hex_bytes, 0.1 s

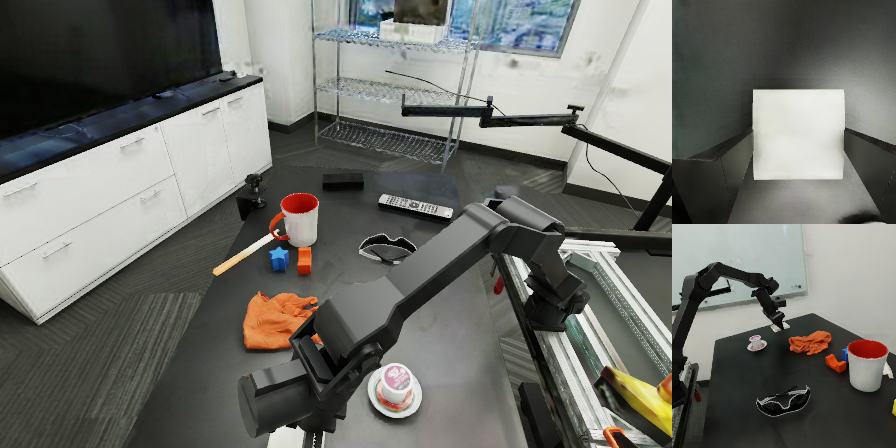R -52 542 219, -30 95 3, 9 0 100, 72. Camera 581, 0 61 79, 100 0 0

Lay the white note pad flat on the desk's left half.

7EF7FE8378008008003B0
